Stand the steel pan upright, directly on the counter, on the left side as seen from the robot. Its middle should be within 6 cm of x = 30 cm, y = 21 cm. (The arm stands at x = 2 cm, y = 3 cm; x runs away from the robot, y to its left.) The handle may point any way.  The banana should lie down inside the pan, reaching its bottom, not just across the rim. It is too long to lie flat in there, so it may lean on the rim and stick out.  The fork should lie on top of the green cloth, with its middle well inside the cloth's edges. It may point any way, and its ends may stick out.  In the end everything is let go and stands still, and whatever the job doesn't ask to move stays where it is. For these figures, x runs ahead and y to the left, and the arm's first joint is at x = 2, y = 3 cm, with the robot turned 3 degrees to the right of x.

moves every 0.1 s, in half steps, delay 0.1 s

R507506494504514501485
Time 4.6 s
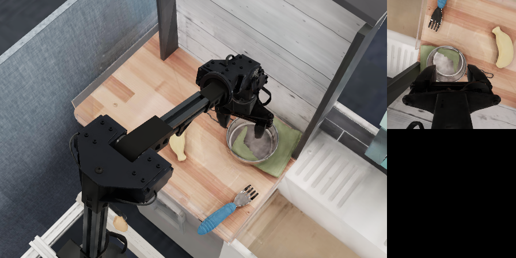C567 R520698335507599486409512539051

R511510488508526500486
R518512482510532499492
R517514479509534502500
R517514480509536504500
R519514480509536502500
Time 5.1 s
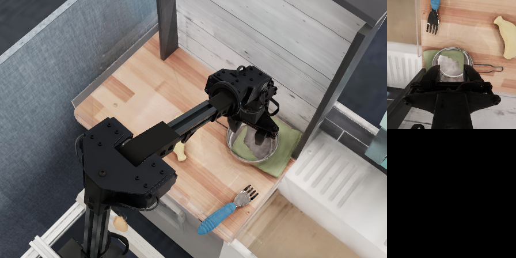C567 R523700333504600492420508559037

R519516478507536502500
R517518480507534504500
R516518483509534504500
R513518482508536506500
R512518484508534506500
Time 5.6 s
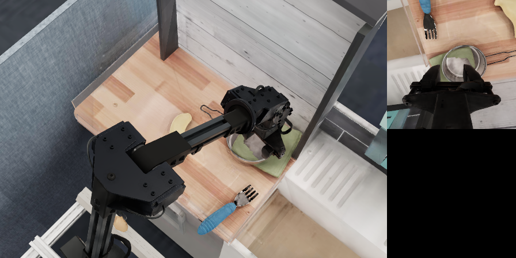C567 R527703329501600499441501581037

R511518487508534506500
R505512490503522503500
R504512493501508502500
R503514497
R503518495
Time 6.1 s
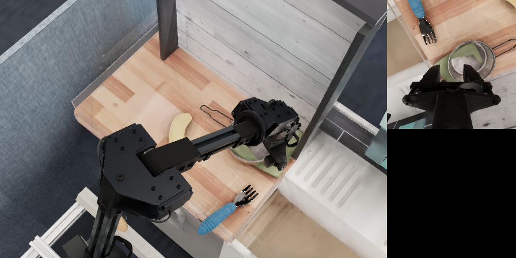C567 R529706327498600503456496590037

R501518496
R501516496
R501512496
R499508498
R499504498
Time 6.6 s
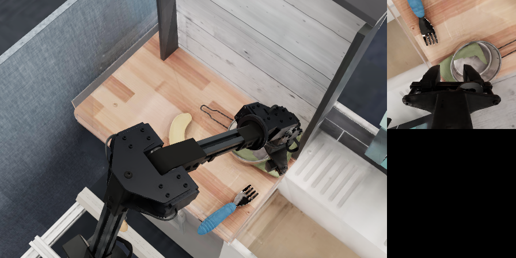C567 R530709326498600503458496591037

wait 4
R497520503
R493538504
R492544502
R494540502
R495524504498498501463
